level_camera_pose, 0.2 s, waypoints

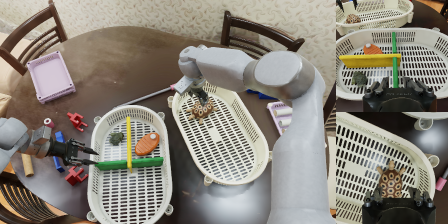R 122 914 623, 13 98 17, -69 -4 72, 62. L -260 896 360, 69 72 6, 9 0 -100, 33. Camera 1026, 0 85 53, 100 0 0
R531729406513598517431496572062 L435724340569572506509500400033

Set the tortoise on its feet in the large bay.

R534733407518597518431499572063
